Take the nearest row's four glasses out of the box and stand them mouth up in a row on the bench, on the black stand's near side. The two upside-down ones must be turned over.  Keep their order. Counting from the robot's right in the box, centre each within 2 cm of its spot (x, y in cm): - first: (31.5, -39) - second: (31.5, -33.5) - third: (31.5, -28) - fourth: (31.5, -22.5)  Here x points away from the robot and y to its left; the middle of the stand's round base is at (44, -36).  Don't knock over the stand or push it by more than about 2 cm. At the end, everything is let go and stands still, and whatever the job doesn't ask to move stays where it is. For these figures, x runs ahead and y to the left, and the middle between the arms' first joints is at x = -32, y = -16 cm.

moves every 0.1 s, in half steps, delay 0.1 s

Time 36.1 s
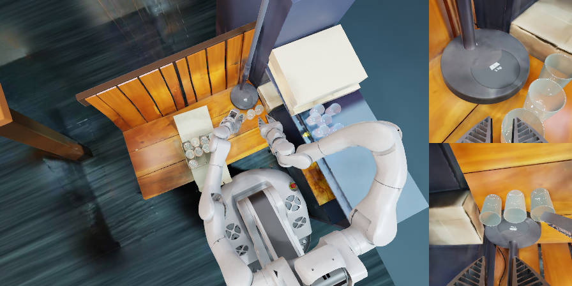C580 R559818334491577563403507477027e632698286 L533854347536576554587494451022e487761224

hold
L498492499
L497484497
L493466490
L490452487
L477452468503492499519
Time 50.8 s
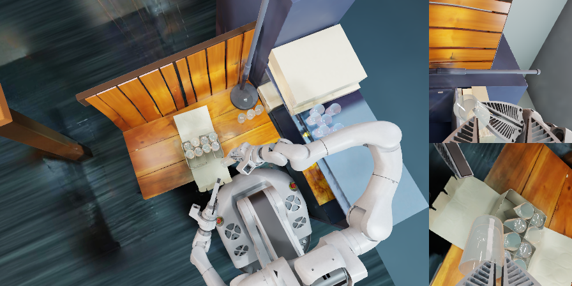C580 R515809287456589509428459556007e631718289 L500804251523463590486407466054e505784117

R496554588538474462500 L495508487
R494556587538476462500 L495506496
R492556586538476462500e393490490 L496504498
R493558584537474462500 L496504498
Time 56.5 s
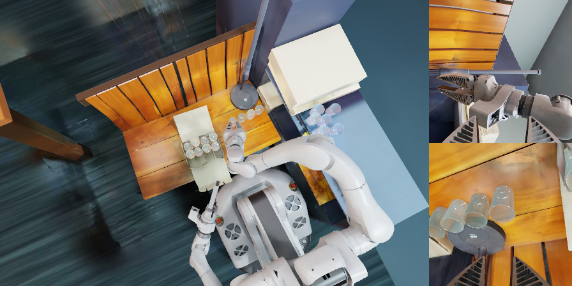C580 R523825328505577564400507500027e586711280 L499806249523464590487407466054e503782116

hold
hold
hold
hold
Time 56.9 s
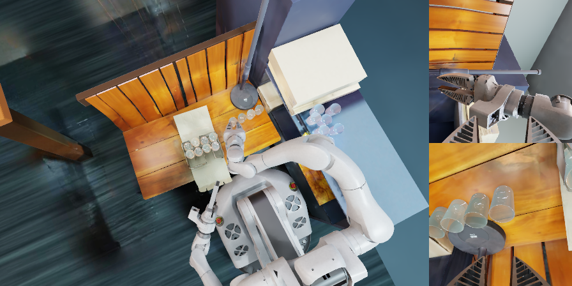C580 R523825328505577564400507500027e586711280 L499806249523464590487407466054e503782116

done
